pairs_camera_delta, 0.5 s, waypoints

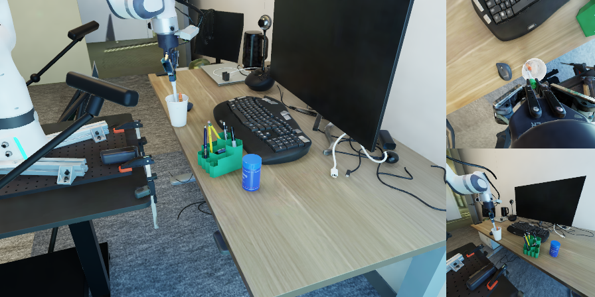R -190 -270 1242, 5 87 49, -14 49 -86, 18. Camera 599, 0 -85 -52

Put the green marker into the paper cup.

position x=+4 y=+39 z=+28 rotation rx=+0.5 ry=-0.2 rz=+0.4 grip=-18
